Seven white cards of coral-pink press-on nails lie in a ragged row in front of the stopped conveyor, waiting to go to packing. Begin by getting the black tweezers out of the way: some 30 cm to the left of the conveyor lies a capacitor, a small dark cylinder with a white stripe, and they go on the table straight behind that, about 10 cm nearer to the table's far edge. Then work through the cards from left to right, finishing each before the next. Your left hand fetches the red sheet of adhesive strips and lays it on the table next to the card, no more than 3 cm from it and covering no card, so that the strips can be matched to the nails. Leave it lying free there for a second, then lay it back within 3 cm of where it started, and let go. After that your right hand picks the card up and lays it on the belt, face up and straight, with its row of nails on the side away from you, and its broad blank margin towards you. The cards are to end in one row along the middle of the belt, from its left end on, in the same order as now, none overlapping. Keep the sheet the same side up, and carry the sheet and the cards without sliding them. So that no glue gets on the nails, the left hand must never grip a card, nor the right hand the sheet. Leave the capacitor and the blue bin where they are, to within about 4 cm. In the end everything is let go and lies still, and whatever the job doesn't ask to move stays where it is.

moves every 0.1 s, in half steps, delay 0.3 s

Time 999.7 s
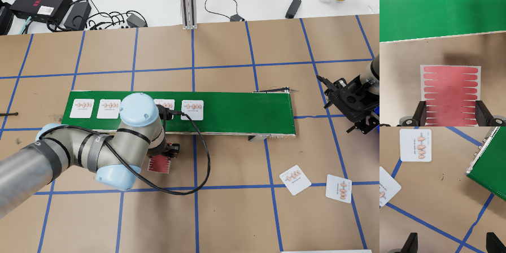C566 R595667320500600499449501586083 L458694301500600500600500498059

L340522415500428500490
L382520428500444500490
L424514450498462500490
L458510470498478500490
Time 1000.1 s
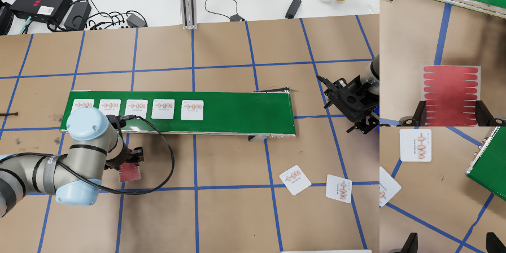C566 R595667320500600499449501586083 L435695293500600500595500530059

L480506484498488498490
L490504490
L496504494
L498502496
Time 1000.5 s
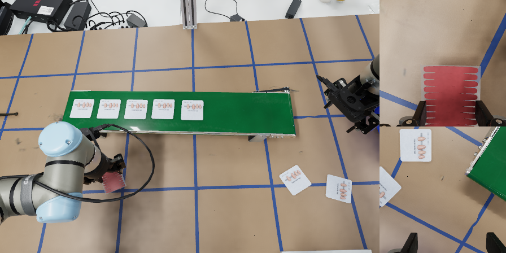C566 R595667320500600499449501586083 L426697287500600500590501544059

hold
hold
hold
L488502506500496502490
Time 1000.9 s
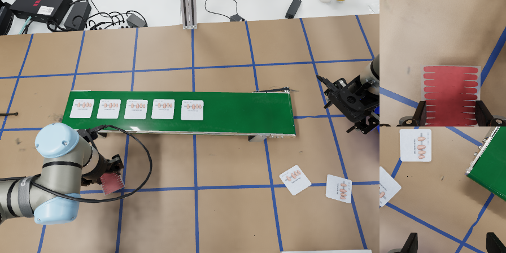C566 R595667320500600499449501586083 L425697287500600499589500545059

L454502520500482502490
L402504540502464502490
L340506557502442502490
L282508563502422500490
L236510553502410500490
L286508537500426500490
